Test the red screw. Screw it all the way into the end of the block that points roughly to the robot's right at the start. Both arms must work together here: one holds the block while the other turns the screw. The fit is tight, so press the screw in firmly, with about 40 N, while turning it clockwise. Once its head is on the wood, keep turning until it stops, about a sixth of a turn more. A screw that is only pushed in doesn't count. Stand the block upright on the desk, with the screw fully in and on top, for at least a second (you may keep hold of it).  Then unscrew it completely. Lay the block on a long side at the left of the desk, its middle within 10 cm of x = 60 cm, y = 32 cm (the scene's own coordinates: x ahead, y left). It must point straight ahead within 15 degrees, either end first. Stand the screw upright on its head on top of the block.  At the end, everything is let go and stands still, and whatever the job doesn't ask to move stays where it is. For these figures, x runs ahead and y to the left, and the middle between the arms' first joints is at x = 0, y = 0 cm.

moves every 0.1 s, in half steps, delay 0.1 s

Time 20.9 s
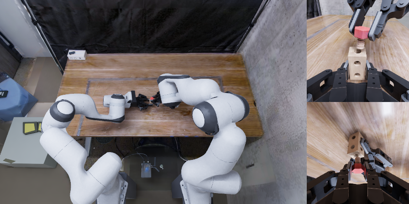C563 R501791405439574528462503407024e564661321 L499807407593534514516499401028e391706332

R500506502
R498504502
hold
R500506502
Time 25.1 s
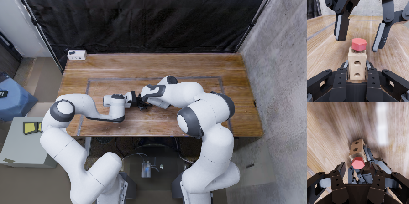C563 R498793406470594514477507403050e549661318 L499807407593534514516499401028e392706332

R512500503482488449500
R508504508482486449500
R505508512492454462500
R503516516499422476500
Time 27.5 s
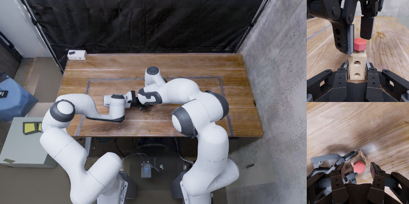C563 R499794407498600503592503461050e546664321 L499807407593534514516499401028e392706332

R502496496
R502496496
R502496496
R502496496
R502496496
R504496496500498500486
R506496494502494500486
R506498494502494500460
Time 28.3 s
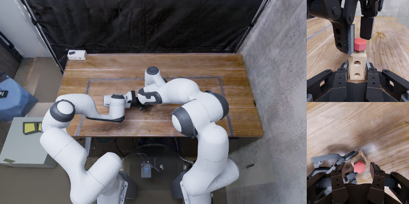C563 R499794407498600503592503462035e546663321 L499807407593534514516499401028e392706332

R506498494502494500464
R506500496500496500467
R502500498502498500480
R502502498500498500479
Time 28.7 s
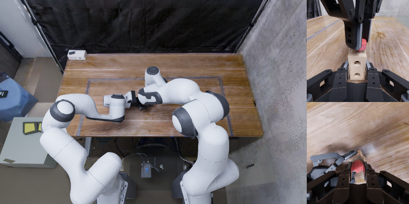C563 R499793407498600503593503463021e546663321 L499807407593534514516499401028e392706332

R502502498500498502479
hold
hold
hold
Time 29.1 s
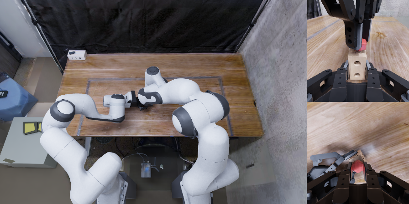C563 R499793407498600503593503465021e547663321 L499807407593534514516499401028e392706332

hold
R504526494498506500490
R504552490496508500490
R507576486492512498490
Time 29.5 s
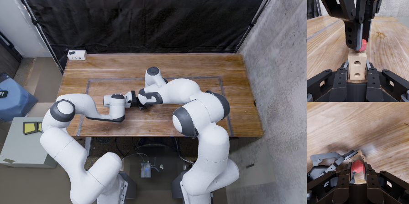C563 R500794407497600504593504464021e547663321 L499807407593534514515500401028e392706332

R509600482490514498490
R509612480488518497490
R509624480486518497490
R509622480486518497490
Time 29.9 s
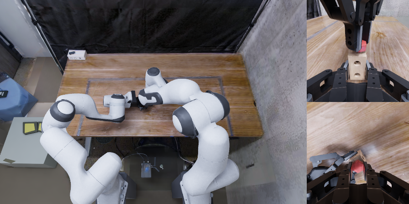C563 R500794407497600504592504460021e547663321 L499807407593534514515500401028e392706332

R509620480486518497490
R509618480486520495490
R509618478486520495490
R509616478486520495490
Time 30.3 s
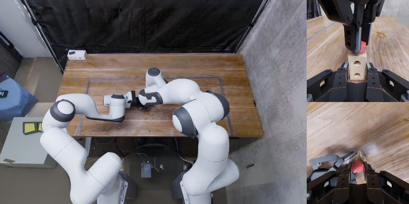C563 R500795407497600504590505456021e547663321 L499807407593534514515500401028e392706332

R509616478486520495490
R509616478486532495490
R509616478486544495490
R509614478486554495490
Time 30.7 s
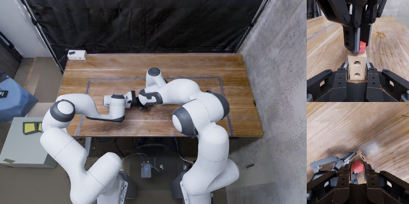C563 R500795407496600503584505446021e546663321 L499807407593534514515500401028e392706332

R509614478486558493490
R507592482488552495490
R507572484490544496490
R505556486492536496490
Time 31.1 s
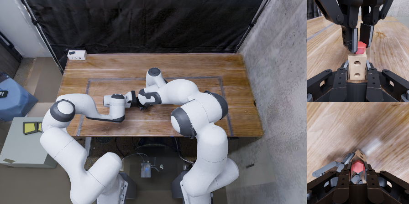C563 R500795407496600503570505429021e545664320 L499807407593534514515500401028e392706332

R505546488492532496490
R504536490494528496490
R504530490494524496490
R504530490494548496490
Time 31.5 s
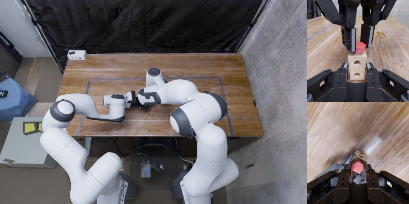C563 R500795407496600503562505422021e544664320 L499807407593534514515500401028e392706332

R504530490492572498490
R504530490492592498490
R504530490492600500490
R504530490492604500490
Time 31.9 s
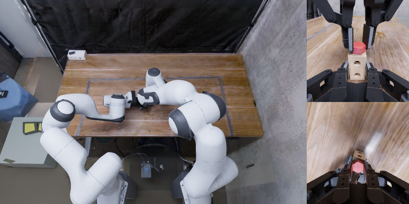C563 R500795407496600503534504406021e543664319 L499807407593534514515500401028e392706332

R502530490492606500490
R502530490492608500490 L496504500496498502490
R502530490492608500490 L496508500
R498524492492580498490 L496508500
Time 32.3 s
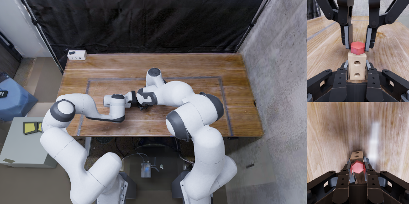C563 R500795407496600503480503402023e540663318 L500807407593534514515500401028e392706332

R496518494494550498490 L496508500
R494512498494528498490 L496508500
R494506500494520498490 L496508500
R494504500494516498490 L496508500
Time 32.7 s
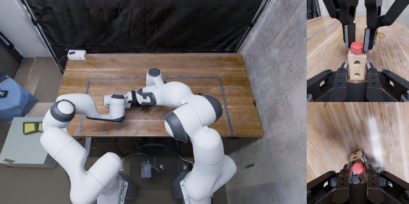C563 R501795407497600504470502405023e539663317 L500807407593534514515500401028e392706332

R494504500494514498490 L496508500
R492504500494512498490 L494508500
R492504500494512498490 L494508500
R492504500494512498490 L494508500
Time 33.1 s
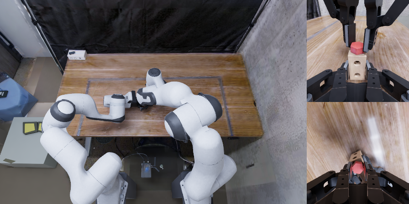C563 R501795407497600503468502405023e539664317 L500807407593534514515500401028e392706333

R492504500494512498490 L494508500
R492504500496510498490 L494508502
R490504502496506498490 L492508502
R490504502 L492508502
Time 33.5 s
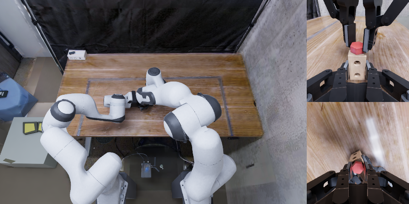C563 R501795406498600501464500407023e538664317 L500807406593533514515500401028e392706333

R490504502 L492508504
R490504502 L492508502
R490504502 L492508502
R490504502 L492508502
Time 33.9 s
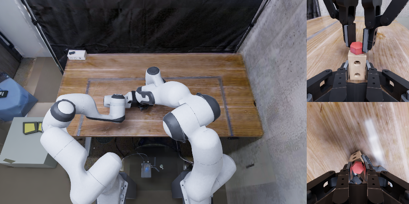C563 R501795407499600500463500407023e538664318 L500807406593533514515499401028e392706333

R490504502 L492508502
R496502500500500500514 L492508502
R500500500500500500513 L492508502
R500500500502488500513 L492508502
R500498502502474500506 L492508502
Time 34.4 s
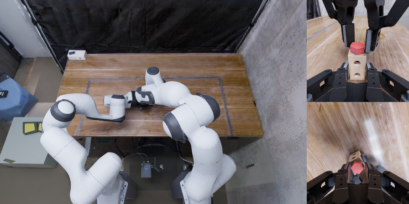C563 R500796406498600500463499407036e537664318 L500807406593533514515499401028e392706333

R506496508506462500500 L492508502
R508494508506452500500 L492508502
R508494508506450500500 L492508502
R510494510508448498500 L492508502
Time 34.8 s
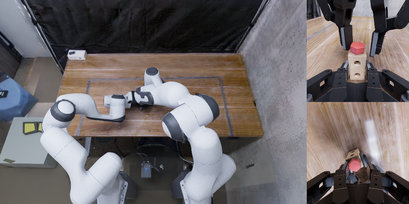C563 R498796406498600500479499402036e537665318 L500807406593533514515499401028e392706333

R512494511508460498500 L492508502
R516494511508472498500 L492508502
R520494511506482498500 L492508502
R524494511506486498500 L492508502
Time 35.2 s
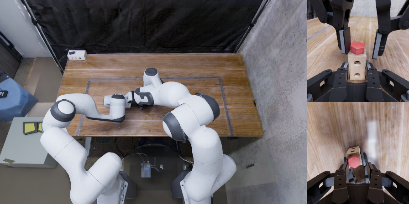C563 R497796405497600500491500400036e538665318 L500807406593533514515499401028e392706333

R526494511506488498500 L492508502
R526494511506488498500 L492508502
R524494511506492498500 L492508502
R518494505504494498500 L492508502
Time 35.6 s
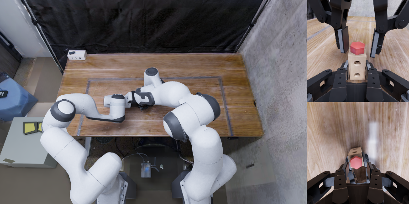C563 R499796407498600502495502400036e538665318 L500807406593533514515499401028e392706333

R510494498 L492508502
R502494494 L492508502
R498492492 L492508502
R498492494 L492508502
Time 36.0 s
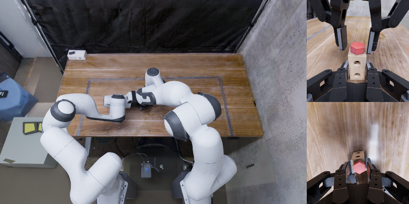C563 R500796407498600503497503400036e539664319 L500807406593533514515499401028e392706333

R500492496 L492508502
R502494498 L492508502
L492508502
L492508502
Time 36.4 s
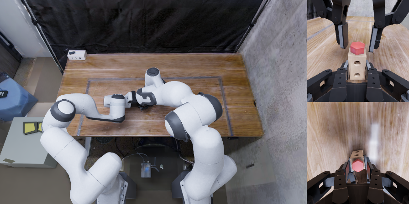C563 R500795407498600503497503400036e540664318 L500807406593533514515499401028e392706333

L492508502
L492508502
L492508502
L492508502
L492508502
L492508502
L492508502
L492508502
L492508502
R500502500500498500500 L492508502
R498502500500498500464 L492508502
R498502500500498500464 L492508502
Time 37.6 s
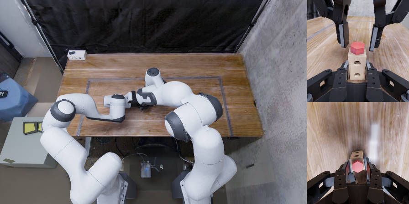C563 R500795407498600503497503400027e540664318 L500807406593533514515499401028e392706333

R498502500500498500466 L492508502
R500502500500498500480 L492508502
R500502500500498500479 L492508502
R500502500500498500479 L492508502
L492508502
L492508502
L492508502
L492508502
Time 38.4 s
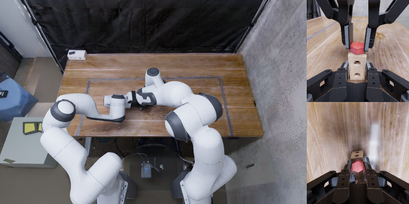C563 R500795407498600503497503400021e540664318 L500807406593533514515499401028e392706333

R500524496498498498490 L492508502
R502544494 L492508502
R504564490494508496490 L492508502
R505586488494516496490 L492508502
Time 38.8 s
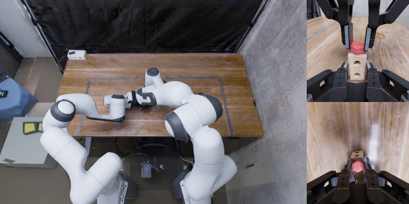C563 R500795407498600503497503400021e539664318 L500807406593533514515499401028e392706333

R507596486492530496490 L492508502
R507606484492542496490 L492508502
R507606484492550496490 L492508502
R507604484492554496490 L492508502
R507584486492548498490 L492508502
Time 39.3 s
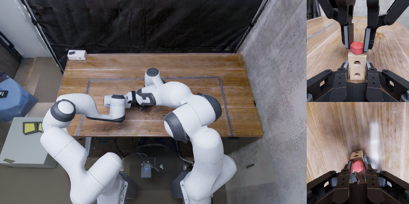C563 R500795407499600504483503402022e539664317 L500807406593533514515499401028e392706333

R504568490494540500490 L492508502
R504556490494532500490 L492508502
R502546492494528500490 L492508502
R502538494496526502490 L492508502
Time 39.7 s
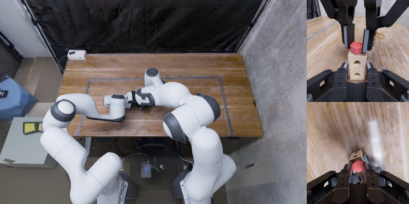C563 R500795407499600504473503404022e538664317 L500807406593533514515499401028e392706333

R502530494496526502490 L492508502
R502530494496522502490 L492508502
R502524496496520502490 L492508502
R500518496496520502490 L492508502
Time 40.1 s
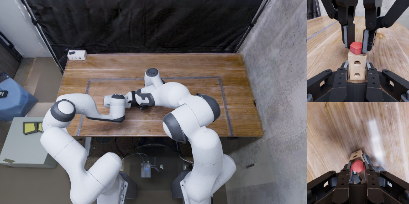C563 R500795407499600504470503405022e538664317 L500807406593533514515499401028e392706333

R500512498496518502490 L492508502
R500506498496518502490 L492508502
R500506498496518502490 L492508502
R500506498496518502490 L492508502
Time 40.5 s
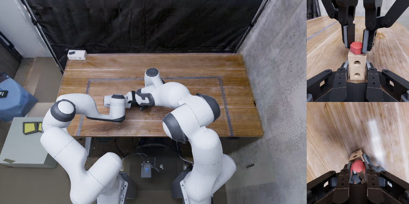C563 R500795407500600504469503405022e537664317 L500807406593533514515499401028e392706333

R500506498496518502490 L492508502
R500506498496516502490 L492508502
R500506498496516502490 L492508502
R500506498496514502490 L492508502
R498506500496510500490 L492508502
R498506500 L492508502
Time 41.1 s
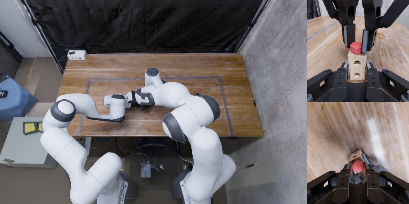C563 R500795407499600503463502407023e537664317 L500807406593533514515499401028e392706333

R498506500 L492508502
R498504500 L492508502
R498504500 L492508502
R498504500 L492508502
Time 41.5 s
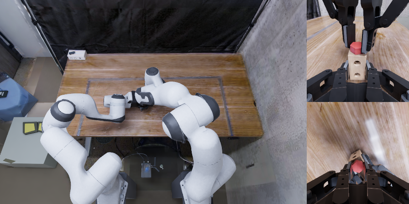C563 R500796407499600502462501408023e537664317 L500807406593533514515499401028e392706333

R498504500 L492508502
R498504500 L492508502
R498504500 L492508502
R498504500 L492508502
R498504500 L492508502
R498504500 L492508502
R498504500 L492508502
R498504500 L492508502
R498504500 L492508502
R498504500 L492508502
R498504500 L492508502
R498504500 L494514500
R498504500 L498520498498498502490
R498504500 L496528496
R498504500 L496536496
R498492500502484500490 L494546494498498504490
R498480500502470500490 L494554492498498506490
R498470502502456500490 L494554492498496506490
R498460502502446500490 L494554492498496506490
R498460502504414500490 L494554492498496506490
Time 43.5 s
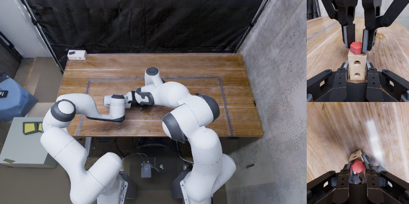C563 R500795407500600501476501403022e538664318 L500807406593533514515499401028e392706333

R496460502504386500490 L492554492498498506490
R496460502504366500490 L492554492498498506490
R496460502506356498490 L492554492498498506490
R496460500506348498490 L492554492498498508490
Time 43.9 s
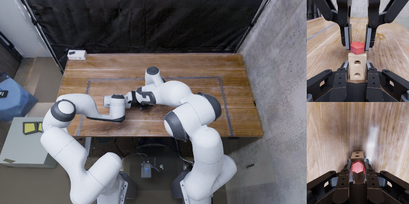C563 R500795407499600501525501403022e540664319 L500807406594532514515499401028e392706333

R496460500506346498490 L492554492498498508490
R496454500506372498490 L492554492498498508490
R496448500508398498490 L492554492500498508490
R494444500508418498490 L492554492500498508490
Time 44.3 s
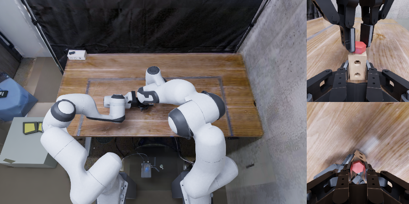C563 R500795407498600500578502437023e543664321 L500807407594532514516498401028e392706333

R494440500508428498490 L492554492500500508490
R496434496506432498490 L492554492500498508490
R498428492506434496490 L492554492500498508490
R498420492504434496490 L492554492500498508490
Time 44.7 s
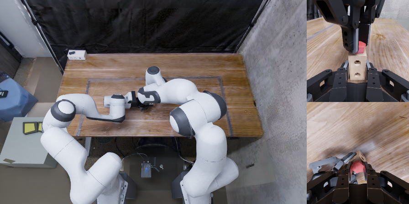C563 R500795407499600500592501460023e545664321 L500807406594532514516498401028e392707333

R498412492504436496490 L492554492500498508490
R500406492504450498490 L494544494500500508490
R498400494506464498490 L494532498500500508490
R498400494508476500490 L492526500500500508490
